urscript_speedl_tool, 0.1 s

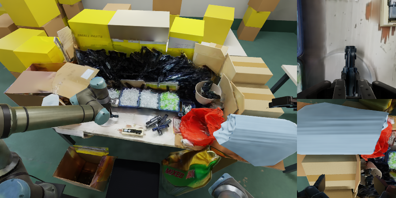R 514 434 324, 3 87 48, -99 -2 11, 88. L -269 816 536, 0 100 0, -10 0 -99, 18. Camera 864, 0 77 64, 100 0 0

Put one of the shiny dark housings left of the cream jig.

speedl(in_tool([0.000, 0.000, 0.000, 0.00, 0.00, 0.00]), a=5) # right
rq_move(0) # right
speedl(in_tool([-0.002, -0.043, 0.055, 0.00, 0.00, 0.00]), a=5) # left
rq_move(254) # left
